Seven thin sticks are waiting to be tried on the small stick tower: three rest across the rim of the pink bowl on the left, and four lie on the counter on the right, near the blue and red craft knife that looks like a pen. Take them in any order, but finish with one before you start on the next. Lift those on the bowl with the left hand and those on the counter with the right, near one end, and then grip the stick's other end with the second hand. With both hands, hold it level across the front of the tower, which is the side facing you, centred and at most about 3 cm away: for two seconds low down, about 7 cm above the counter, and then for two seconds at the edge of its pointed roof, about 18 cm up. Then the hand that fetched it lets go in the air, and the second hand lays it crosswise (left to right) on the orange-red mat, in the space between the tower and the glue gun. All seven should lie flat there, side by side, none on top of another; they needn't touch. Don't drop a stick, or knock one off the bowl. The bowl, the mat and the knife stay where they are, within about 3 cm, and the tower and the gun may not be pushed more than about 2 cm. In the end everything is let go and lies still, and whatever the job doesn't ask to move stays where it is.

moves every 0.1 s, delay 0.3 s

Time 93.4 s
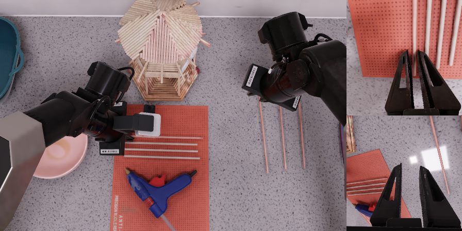C573 R545694324484597516592521467019 L482715308535593508497509400011

R507515505498490494500 L502486503
R506514504498492495500 L503484503
R504512502498493496500 L503486503502500499507
R504511502499493496500 L503487502502500499507
R503508501499496498500 L503490502502500499505
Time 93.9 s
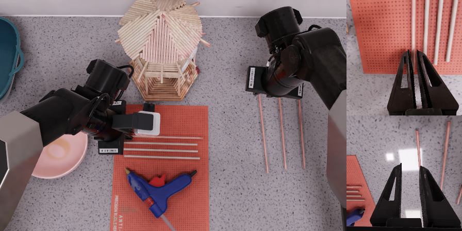C573 R549701327493599511599508488019 L481713308534594507497508400009

R502507501499497498500 L503490501
R502508502500495498500 L503489501
R502507500500496498500 L503490502
R502507499499497498500 L503492502
R502507500499496497500 L503495502
